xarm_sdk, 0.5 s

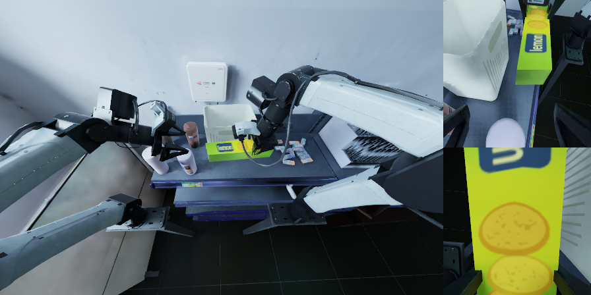R 194 -128 188, -1 22 -98, 100 9 1, 52. L 192 120 231, 21 -84 -51, -97 -25 1, 84. Camera -83 3 553, 61 -3 -79, -3 -100 2
right.set_servo_cartesian([193.8, -127.6, 187.6, 179.6, -12.7, 95.2])
right.set_gripper_position(449)
left.set_servo_cartesian([192.0, 120.3, 231.1, 178.7, -59.6, -74.2])
left.set_gripper_position(725)

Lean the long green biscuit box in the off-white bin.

right.set_servo_cartesian([193.9, -127.8, 187.6, 179.6, -12.6, 95.2])
right.set_gripper_position(259)
left.set_servo_cartesian([176.6, 93.8, 228.3, 180.1, -63.1, -82.4])
left.set_gripper_position(724)
